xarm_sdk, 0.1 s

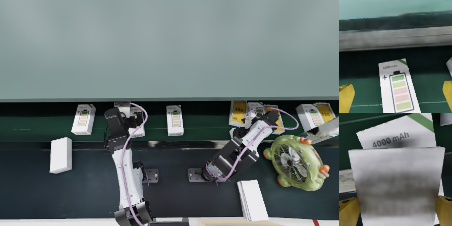R 173 -384 106, 11 -7 -99, -13 -99 6, 77. L 272 221 223, 83 -1 -55, -2 -100 -1, 94. Camera -104 23 944, 46 -1 -89, -1 -100 0
right.set_servo_cartesian([173.5, -383.8, 105.7, 176.6, -7.0, -7.0])
right.set_gripper_position(696)
left.set_servo_cartesian([272.4, 220.5, 223.0, -178.9, -56.6, -2.1])
left.set_gripper_position(849)

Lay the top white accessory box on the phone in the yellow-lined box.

right.set_servo_cartesian([210.4, -396.5, 113.6, 175.5, -6.9, -9.3])
right.set_gripper_position(640)
left.set_servo_cartesian([272.4, 220.5, 223.2, -178.9, -56.6, -2.1])
left.set_gripper_position(850)
